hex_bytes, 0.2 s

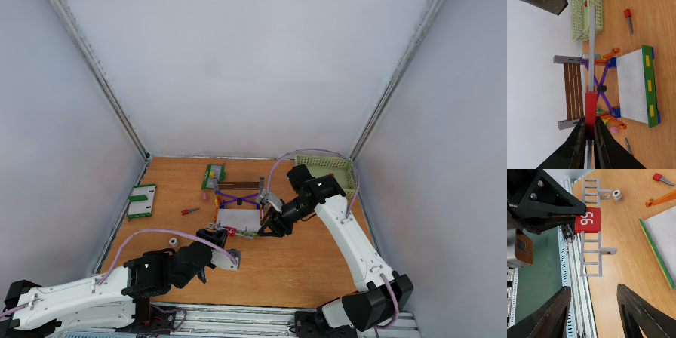R 29 602 262, -74 65 -17, 22 47 85, 42. L -90 625 256, 46 47 75, -10 87 -48, 8. Camera 895, 0 77 63, 100 0 0

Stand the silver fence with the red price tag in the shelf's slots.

8018048057FA7F67FC895800800800800800800FFF
